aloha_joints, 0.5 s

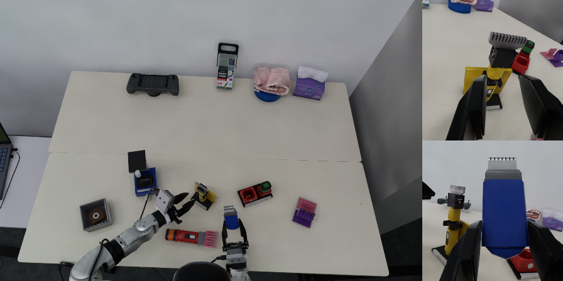R joints -2 -26 42 0 -10 -33 -45, 265 -75 115, 92 19 35, 13 -97 18, 40. L joints -47 68 -63 -12 -82 -7 -5, 333 64 126, 64 -73 -22, -68 -68 28, 30. Camera 26 -6 1099, 47 1 -88, 4 -100 1
[-0.827, 1.189, -1.095, -0.202, -1.429, -0.129, -0.079, 0.37, -0.041, -0.452, 0.731, 0.002, -0.180, -0.574, -0.787, 0.49]

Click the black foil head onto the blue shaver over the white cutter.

[-0.655, 1.140, -1.050, -0.281, -1.252, -0.226, 0.558, 0.65, -0.041, -0.452, 0.731, 0.002, -0.180, -0.574, -0.787, 0.00]
